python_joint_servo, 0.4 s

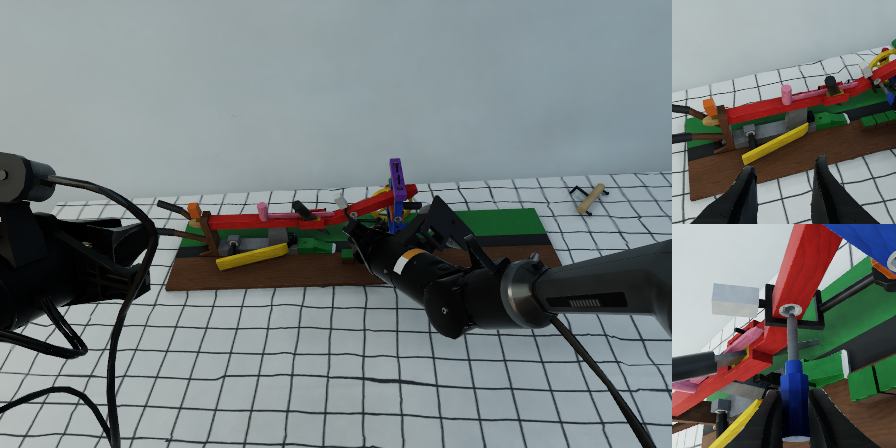R joints 40 113 -58 18 -30 46, 420 14 100, 79 47 -39, -1 -62 -78, 11. L joints -14 40 -41 -2 30 2, 254 223 292, 85 -25 -46, -28 -96 0, 22. Camera -9 26 550, 72 3 -70, 0 -100 -5
right.servo_j([0.700, 1.964, -1.006, 0.316, -0.517, 0.811])
right.gripper.move(0.011)
left.servo_j([-0.252, 0.706, -0.719, -0.031, 0.524, 0.031])
left.gripper.move(0.022)

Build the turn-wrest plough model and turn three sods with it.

right.servo_j([0.702, 1.986, -1.019, 0.322, -0.544, 0.809])
right.gripper.move(0.000)
left.gripper.move(0.023)
